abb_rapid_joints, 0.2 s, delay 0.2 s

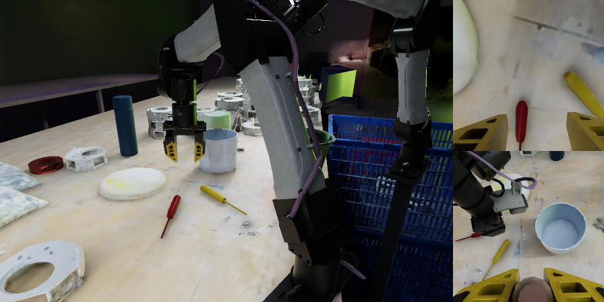R joints 50 105 120 -59 8 22, 321 46 329, 55 46 -69, 49 -85 -18, 17. L joints -11 118 100 -73 -3 32, 383 244 92, -2 5 -100, -68 -74 -2, 42. Camera -124 629 342, 65 -68 -35, -72 -69 0
T_ROB_R: MoveAbsJ [50.4,104.7,119.6,-59.2,7.5,21.7], vmax, fine, tool0;
T_ROB_R: g_MoveTo 16.6;
T_ROB_L: MoveAbsJ [-11.2,118.1,99.7,-73.4,-2.7,31.5], vmax, fine, tool0;
T_ROB_L: g_MoveTo 41.8;

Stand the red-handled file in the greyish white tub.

T_ROB_R: MoveAbsJ [47.7,111.2,122.6,-56.6,4.2,23.4], vmax, fine, tool0;
T_ROB_R: g_MoveTo 2.2;
T_ROB_L: MoveAbsJ [-9.9,122.4,102.4,-85.4,-12.2,36.6], vmax, fine, tool0;
